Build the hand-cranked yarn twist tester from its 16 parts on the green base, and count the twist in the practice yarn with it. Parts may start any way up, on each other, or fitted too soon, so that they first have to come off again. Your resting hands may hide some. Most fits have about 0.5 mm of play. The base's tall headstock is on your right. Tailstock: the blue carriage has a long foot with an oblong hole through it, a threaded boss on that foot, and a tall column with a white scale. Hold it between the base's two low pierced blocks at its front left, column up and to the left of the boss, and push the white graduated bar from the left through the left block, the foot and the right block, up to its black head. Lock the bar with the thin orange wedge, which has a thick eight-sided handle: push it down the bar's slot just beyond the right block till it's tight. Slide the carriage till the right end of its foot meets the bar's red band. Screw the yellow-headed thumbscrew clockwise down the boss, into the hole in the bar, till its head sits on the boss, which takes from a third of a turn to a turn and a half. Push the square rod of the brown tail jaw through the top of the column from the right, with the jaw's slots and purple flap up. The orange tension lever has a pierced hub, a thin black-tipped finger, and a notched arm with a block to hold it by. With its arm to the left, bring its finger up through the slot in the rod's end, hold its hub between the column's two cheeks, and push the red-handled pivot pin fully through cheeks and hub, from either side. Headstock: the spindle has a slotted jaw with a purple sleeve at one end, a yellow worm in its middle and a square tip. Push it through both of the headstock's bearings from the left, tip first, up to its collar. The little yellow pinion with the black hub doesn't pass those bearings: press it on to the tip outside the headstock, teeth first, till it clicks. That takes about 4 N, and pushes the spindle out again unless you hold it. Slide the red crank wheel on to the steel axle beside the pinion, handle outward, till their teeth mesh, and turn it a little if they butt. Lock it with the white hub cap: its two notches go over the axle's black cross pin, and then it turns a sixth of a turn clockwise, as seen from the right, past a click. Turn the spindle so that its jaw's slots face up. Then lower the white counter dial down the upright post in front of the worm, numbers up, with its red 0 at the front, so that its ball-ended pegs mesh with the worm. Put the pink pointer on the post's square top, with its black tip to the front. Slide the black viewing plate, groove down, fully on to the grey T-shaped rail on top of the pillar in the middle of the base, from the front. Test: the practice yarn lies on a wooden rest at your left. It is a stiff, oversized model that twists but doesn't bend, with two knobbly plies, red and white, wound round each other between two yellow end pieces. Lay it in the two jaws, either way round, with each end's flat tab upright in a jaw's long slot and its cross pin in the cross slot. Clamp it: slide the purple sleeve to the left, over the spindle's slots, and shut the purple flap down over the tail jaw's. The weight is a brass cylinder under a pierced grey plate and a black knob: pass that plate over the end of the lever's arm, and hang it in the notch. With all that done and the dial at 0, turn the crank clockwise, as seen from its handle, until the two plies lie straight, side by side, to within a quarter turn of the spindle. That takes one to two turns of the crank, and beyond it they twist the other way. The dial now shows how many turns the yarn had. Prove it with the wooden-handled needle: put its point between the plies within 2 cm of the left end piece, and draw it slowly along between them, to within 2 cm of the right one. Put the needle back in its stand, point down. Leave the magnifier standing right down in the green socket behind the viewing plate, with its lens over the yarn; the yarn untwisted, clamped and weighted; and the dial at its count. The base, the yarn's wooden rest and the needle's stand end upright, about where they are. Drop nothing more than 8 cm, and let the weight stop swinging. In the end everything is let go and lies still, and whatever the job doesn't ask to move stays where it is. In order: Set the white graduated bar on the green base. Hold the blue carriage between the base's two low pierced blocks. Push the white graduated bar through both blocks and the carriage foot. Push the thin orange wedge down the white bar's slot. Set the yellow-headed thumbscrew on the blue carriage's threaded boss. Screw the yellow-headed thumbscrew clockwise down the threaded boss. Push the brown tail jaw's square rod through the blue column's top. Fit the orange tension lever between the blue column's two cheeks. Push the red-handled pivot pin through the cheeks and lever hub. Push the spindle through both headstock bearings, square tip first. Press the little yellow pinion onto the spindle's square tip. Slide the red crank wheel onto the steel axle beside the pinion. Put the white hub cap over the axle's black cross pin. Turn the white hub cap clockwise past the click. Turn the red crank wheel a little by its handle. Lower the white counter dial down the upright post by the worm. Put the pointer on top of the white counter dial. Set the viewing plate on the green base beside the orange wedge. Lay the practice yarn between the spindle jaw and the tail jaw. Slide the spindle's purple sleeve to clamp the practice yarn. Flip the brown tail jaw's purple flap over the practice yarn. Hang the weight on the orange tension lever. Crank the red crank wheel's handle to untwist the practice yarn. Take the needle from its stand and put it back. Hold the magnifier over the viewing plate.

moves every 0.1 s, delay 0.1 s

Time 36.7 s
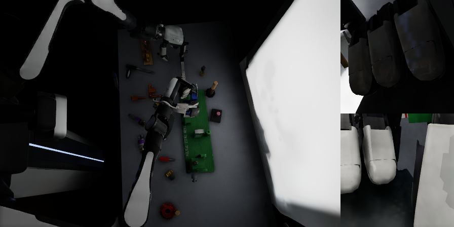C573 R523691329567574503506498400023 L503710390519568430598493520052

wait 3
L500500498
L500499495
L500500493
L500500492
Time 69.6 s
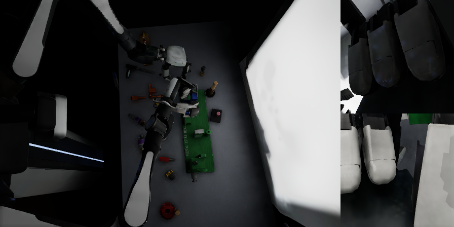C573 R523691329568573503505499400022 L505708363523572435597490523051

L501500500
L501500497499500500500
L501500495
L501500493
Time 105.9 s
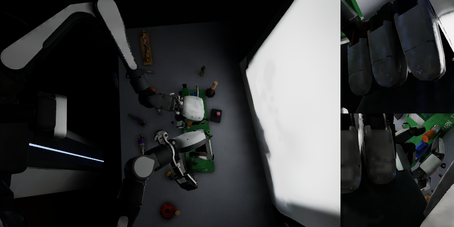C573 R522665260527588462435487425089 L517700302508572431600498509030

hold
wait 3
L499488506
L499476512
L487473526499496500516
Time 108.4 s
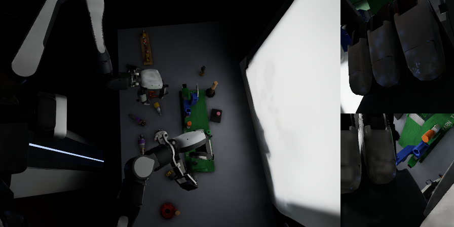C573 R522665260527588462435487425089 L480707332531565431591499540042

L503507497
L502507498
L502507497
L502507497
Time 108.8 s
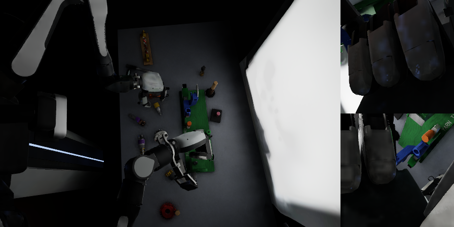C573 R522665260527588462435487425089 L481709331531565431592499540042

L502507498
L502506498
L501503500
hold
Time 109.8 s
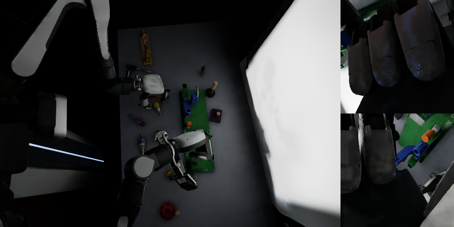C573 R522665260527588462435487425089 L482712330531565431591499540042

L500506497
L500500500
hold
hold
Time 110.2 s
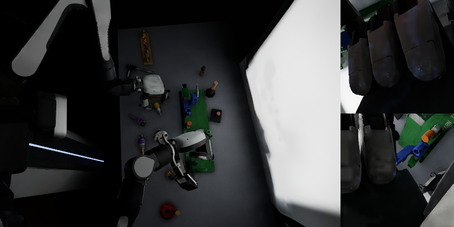C573 R522665260527588462435487425089 L482712330532565431591498541043

hold
hold
L500501500500500500460
L500501500500500500460
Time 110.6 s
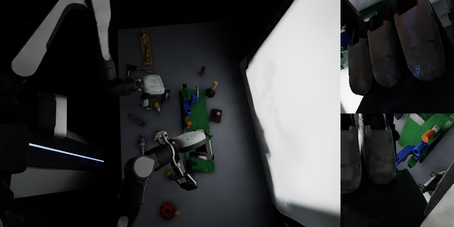C573 R522665260527588462435487425089 L482712329531565431591499540038

L501500501500499499470
L500500500500499499484
L500500500501500500484
L500500500500500500484
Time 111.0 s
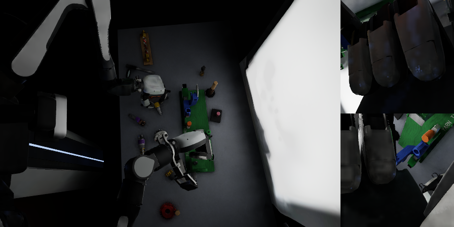C573 R522665260527588462435487425089 L482712329532565431591499541020

hold
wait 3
R518486494491501500500 L500486500
R535471488482502501500 L500472500
R549467501479500503500 L499456507506502494490
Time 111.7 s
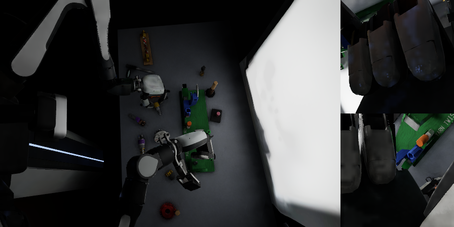C573 R525663258526584453437478426089 L481710329531565431591500541020

R554472515478497507500 L497447515512503489490
R547482536481492512500 L500452489504511487490
R541486551483488514500 L504459458494521488490
R530488564488484513500 L500466441490527490490
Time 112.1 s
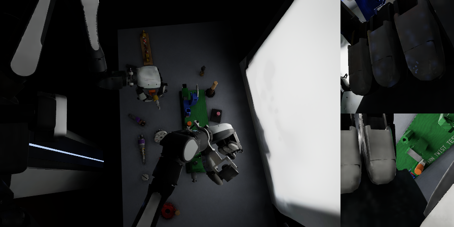C573 R543655261522568430449447432089 L482693328533566433594483530020

R522489570491482513500 L496470438490528491490
R511493572495481512500 L488473441492529492490
R504495572498481511500 L483475441493531492490
R496502570499483510500 L474479444495532494490
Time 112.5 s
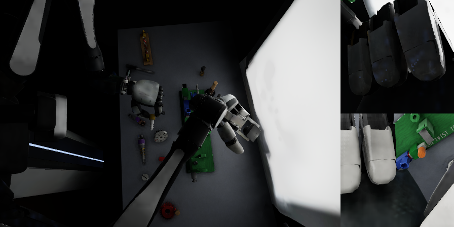C573 R552653284529565430479433429089 L479681303509553416596473494020

R491508568499485508500 L469482448497533494490
R483521562499489507500 L463488456500533494490
R476532557498492507500 L460493463502533494490
R481526536498495505500 L459502473506532495490
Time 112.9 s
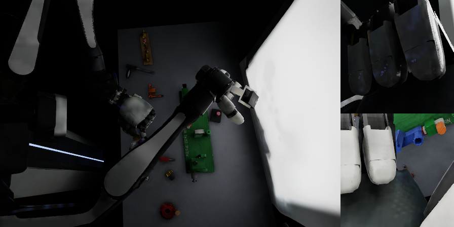C573 R550656307536569437500432427089 L467675283474550417581465453020

R487514518498499502500 L460508480509531493490
R493505507 L465516492514529492490
L468521499516528492490
L479527509520525490490
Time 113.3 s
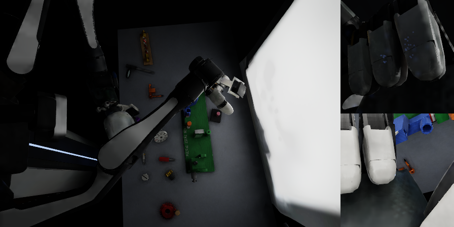C573 R545662314535568436506430428089 L451678277449564442551468420020

L489531516522523487490
L505531524524518485490
L517530529525514482490
L533525533526509479490
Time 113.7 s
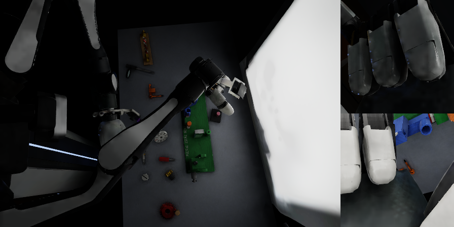C573 R546662314535568436505430428089 L447690284450584481520491403020

L542520534525505478490
L554509532522500475490
L559502531520497475490
L562492527517493474490
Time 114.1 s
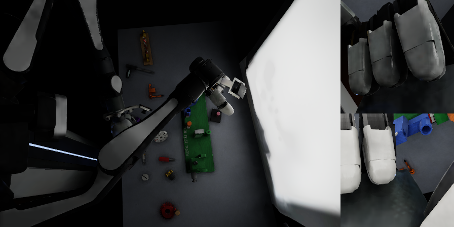C573 R546662314535568436505430428089 L464697297477596514517518403020

L564485524514492473490
L563476520511491473490
L560471519508488474490
L557466517504486474490
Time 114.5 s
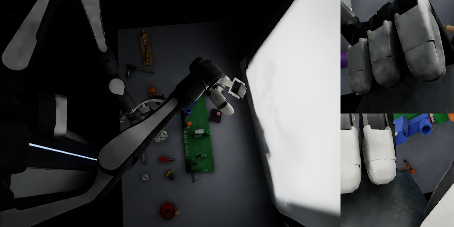C573 R546662314535568436505430428089 L488690307508595531537526411020

L556462515502486474490
L553466516499482477490
L551471518495478480490
L537492514495482488490
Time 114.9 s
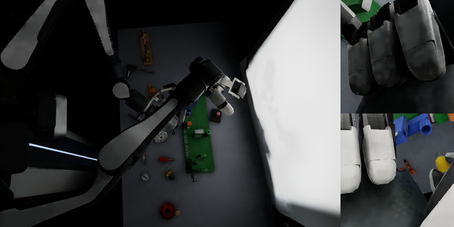C573 R546662314535568436505430428089 L509677314529588536563511423020

L524510509496486494490
L509513502498493499490
L502507498
L500501497
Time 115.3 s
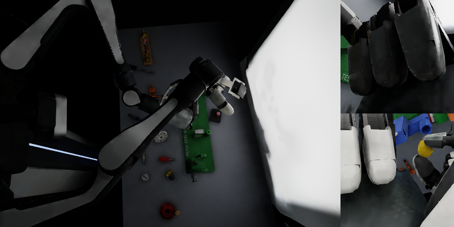C573 R546662314535568436505430428089 L517679318530588537576502435020

L501499499
hold
hold
L500501498502501498490
L499502496503501496490
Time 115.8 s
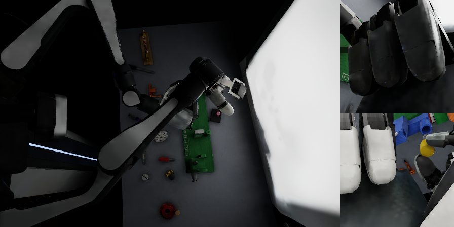C573 R546662314535568436505430428089 L518678317530588537575502434020

L498506496502500497490
L498508497
L500505499
L500502500
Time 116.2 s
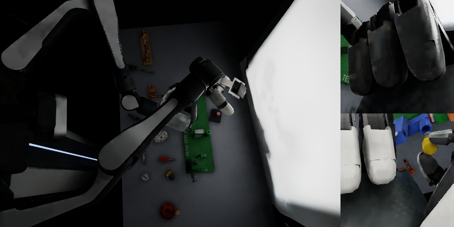C573 R546662314535568436505430428089 L517680316534586539575501434020

hold
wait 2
L500503500
L500505500
L500506500
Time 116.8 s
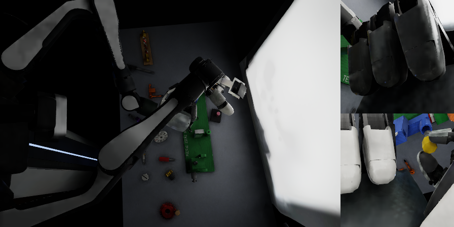C573 R546662314535568436505430428090 L517681316534586539575501434020

L500506500
L500507500
L500507500
L500505500
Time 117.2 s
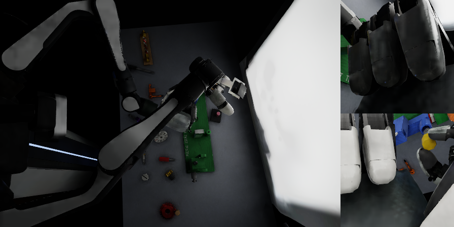C573 R546662314535568436505430428090 L517683316534586539575501434020

L500505500
L500506500
L500507500
L499507500
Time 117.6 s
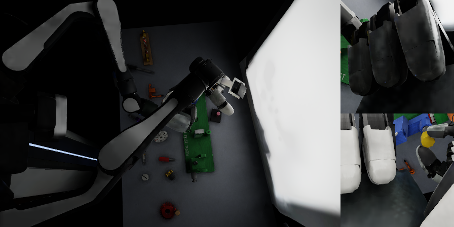C573 R546662314535568436505430428090 L517685316534586539575501434020

L500507499
L500507499
L500507500
L500507500
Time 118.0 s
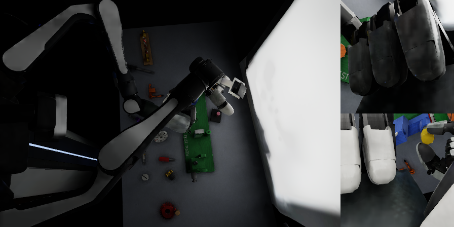C573 R546662314535568436505430428090 L517687316534586539575501434020

L499506500
L500506500
L500500500
L500500500
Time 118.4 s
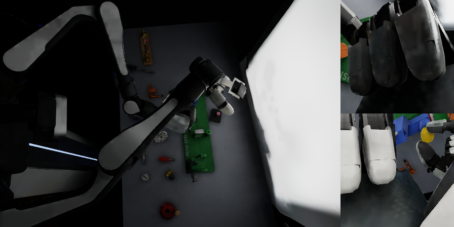C573 R546662314535568436505430428090 L517688316535585540575500434020

hold
L499502499
hold
L500502500500500500528
L499502500500500500528
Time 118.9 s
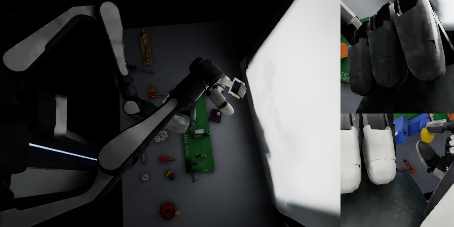C573 R546662314535568436505430428090 L517688316534585540575500434020

L500501500500500500520
L500500500500500500513
L500499500500500500508
L500499500500500499506
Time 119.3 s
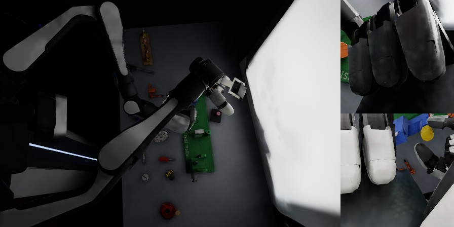C573 R546662314535568436505430428090 L517689316534585540575500434036

L500500500500500499505
hold
hold
hold
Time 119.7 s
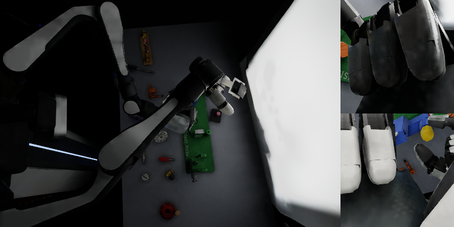C573 R546662314535568436505430428090 L517689316534585539575500434038

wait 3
R498508476504511505500
R496515452508522510500
R502515438509526511500
R507515433508529511500
R506514438508530512500 L497488498
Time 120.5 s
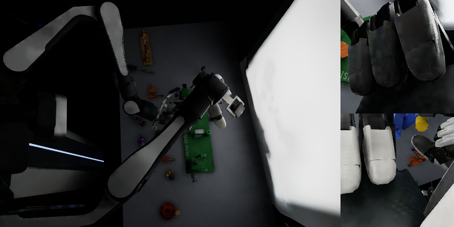C573 R542666301506578438492438422090 L517689316535585539575500434038

R504514444509530512500 L495476495
R502514446509530512500 L495469492499494500500
R501515445509530512500 L496469493499488500500
R501517436509530512500 L497481494498479500500
